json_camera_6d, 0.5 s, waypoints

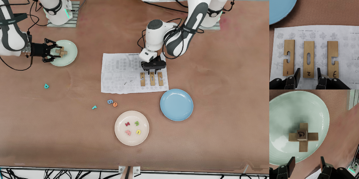R -467 -235 1084, 62 -8 78, 29 -90 -33, 57. L 110 -108 1093, 4 57 82, -100 5 1, 40. Camera 1043, 0 -31 -95
{"right": {"position": [-0.467, -0.235, 1.084], "rotation": [-0.725, -0.434, 0.534, 0.293, -0.897, -0.331], "gripper": 0.057}, "left": {"position": [0.110, -0.108, 1.093], "rotation": [0.041, 0.821, -0.569, -0.998, 0.055, 0.006], "gripper": 0.040}}

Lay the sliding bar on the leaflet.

{"right": {"position": [-0.470, -0.237, 1.117], "rotation": [-0.739, -0.432, 0.517, 0.296, -0.898, -0.327], "gripper": 0.057}, "left": {"position": [0.179, -0.126, 0.981], "rotation": [0.035, 0.825, -0.564, -0.998, 0.053, 0.016], "gripper": 0.040}}
